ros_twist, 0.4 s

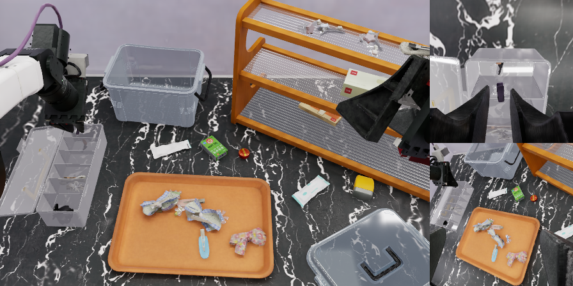R 261 -205 362, 88 43 -21, 28 -82 -49, 92. L 491 300 81, 46 1 -89, -1 -100 -1, 19. Camera -115 -3 734, 65 0 -76, 1 -100 0

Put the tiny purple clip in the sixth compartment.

right_twist: {linear: {x: 0.000, y: 0.000, z: 0.000}, angular: {x: 0.00, y: 0.00, z: 0.00}}
right_gripper: {position: 0.092}
left_twist: {linear: {x: 0.000, y: 0.002, z: -0.005}, angular: {x: 0.02, y: 0.01, z: 0.01}}
left_gripper: {position: 0.013}
